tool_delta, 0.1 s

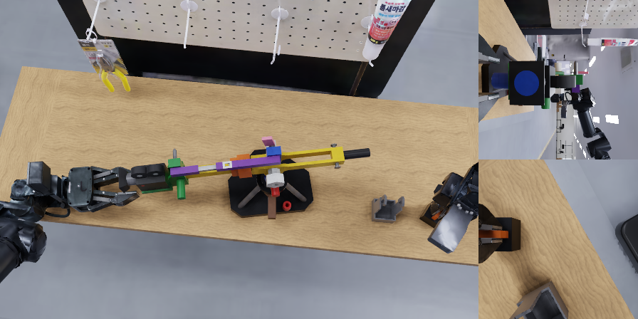R 426 990 268, 1 100 1, -81 0 59, 8. L -219 934 304, 100 -5 7, 7 1 -100, 32. Camera 1164, 0 93 36, 100 0 0

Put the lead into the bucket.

R501500496500500500492 L500500500500500500501
